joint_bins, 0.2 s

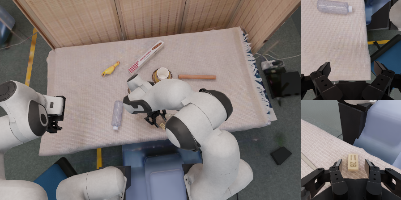R joints 26 31 8 -120 -6 105 137, 308 -43 42, -57 -44 -70, -61 79 0, 46. L joints 11 -44 16 -152 11 108 64, 281 409 332, 0 -1 -100, -100 -1 0, 85. Camera 75 6 1138, 32 1 -95, -3 -100 -2

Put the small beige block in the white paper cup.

128 129 128 127 128 130 128 138 128 128 128 128 128 128 128 255
